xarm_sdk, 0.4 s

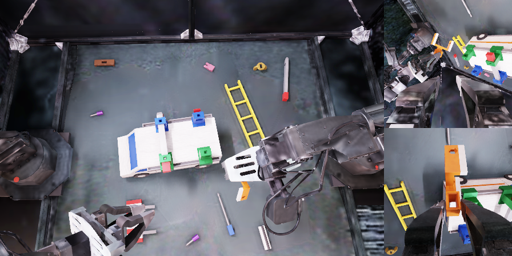R -69 -94 203, -2 20 -98, -20 96 20, 16. L -162 109 295, 34 -74 -58, 41 67 -62, 25. Camera -188 29 822, 34 -2 -94, -3 -100 1
right.set_servo_cartesian([-68.8, -94.0, 203.2, 168.5, 0.9, -168.7])
right.set_gripper_position(196)
left.set_servo_cartesian([-161.8, 109.2, 294.7, -133.1, 32.2, 177.9])
left.set_gripper_position(303)

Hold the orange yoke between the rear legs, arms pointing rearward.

right.set_servo_cartesian([-82.2, -39.1, 241.8, 160.6, -6.5, -160.0])
right.set_gripper_position(0)
left.set_servo_cartesian([-179.1, 60.1, 278.7, -128.0, 39.7, 178.3])
left.set_gripper_position(300)
